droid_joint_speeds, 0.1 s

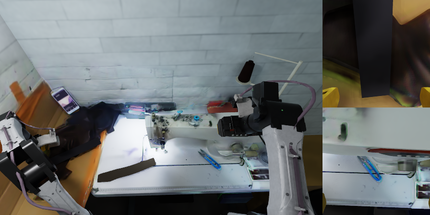R joints -12 77 98 -83 -6 -12, 279 -279 310, 48 2 -88, 4 -100 0, 94. L joints 46 128 120 -85 3 105, 299 536 114, -1 -7 -100, -86 -51 4, 73. Camera -85 0 821, 68 -1 -73, -3 -100 -1

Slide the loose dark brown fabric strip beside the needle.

[0.00, 0.00, 0.00, 0.00, 0.00, 0.00, 0.00, 0.00, -0.01, -0.03, 0.00, 0.00, 0.00, 0.23]
